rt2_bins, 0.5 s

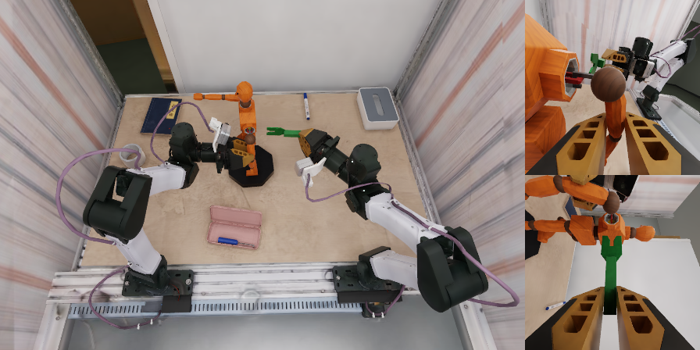R 322 -116 280, 71 70 3, -4 -1 100, 14. L 300 29 235, -7 -100 2, -97 7 24, 20. Camera -171 4 939, 50 -1 -87, -2 -100 0

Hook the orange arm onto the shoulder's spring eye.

0 128 128 128 128 128 128 255 135 128 128 128 127 128 255
